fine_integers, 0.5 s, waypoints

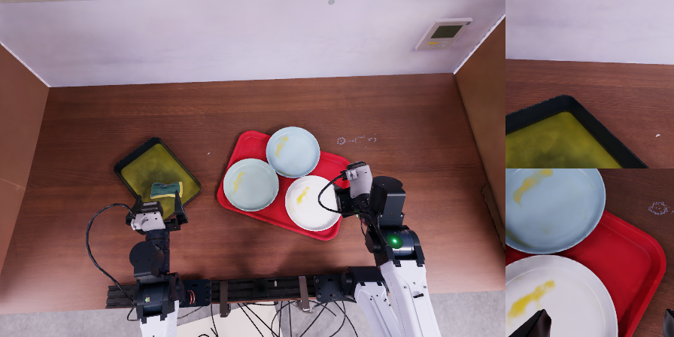R 259 -234 186, 73 10 -68, 23 -97 10, 54. L 245 272 183, 99 10 -10, 10 -100 -1, 96. Camera 29 26 908, 37 -1 -93, -4 -100 0
25920,-23375,18602,-28481,-3952,-12587,5399,24466,27223,18336,-22764,-1004,-20583,9560

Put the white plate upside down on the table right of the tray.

29571,-24808,14893,-27915,-7225,-1451,3400,24466,27223,18338,-22763,-1003,-20584,9560
